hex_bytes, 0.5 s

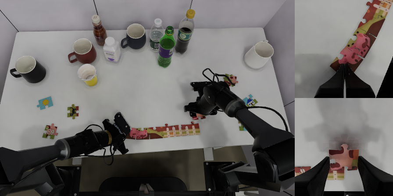R 221 811 243, -1 100 -1, 100 1 8, 51. L -72 834 161, 44 85 28, 57 -2 -82, 0. Camera 848, 2 94 35, 100 -2 0

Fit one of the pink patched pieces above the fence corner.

7AC75587A7F87F1821988800800800800800800FFF
